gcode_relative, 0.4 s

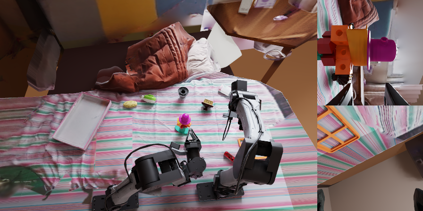R 246 -421 176, -6 -70 -71, 87 -38 31, 93. L 241 -131 120, 100 -6 0, 0 1 100, 34. Camera -95 31 943, 52 -4 -85, -11 -99 -2

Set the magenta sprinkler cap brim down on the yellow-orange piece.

T1 G91 G1 X0.0 Y0.0 Z0.0 A0.0 B0.0 C0.0 S93.9
T2 G91 G1 X-17.3 Y-5.0 Z-0.3 A0.0 B0.0 C0.0 S34.2
